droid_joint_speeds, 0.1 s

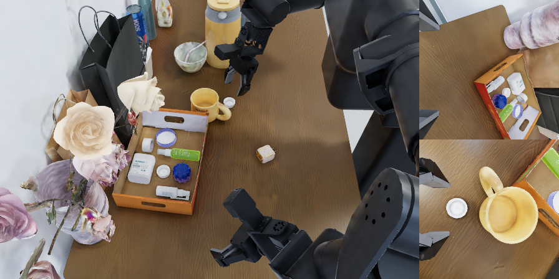R joints 19 -39 14 -134 -23 78 7, 262 -218 70, 27 21 -94, 61 -80 0, 66. L joints 35 104 -39 -118 62 -25 13, 271 348 147, 59 -39 -71, -55 -83 -1, 106. Camera 275 698 950, 5 -61 -79, -100 -7 -1

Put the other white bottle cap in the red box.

[-0.05, -0.16, 0.02, 0.05, -0.57, -0.10, -0.43, 0.38, 0.19, 0.10, 0.03, 0.13, -0.01, -0.30, -0.10, 0.01]
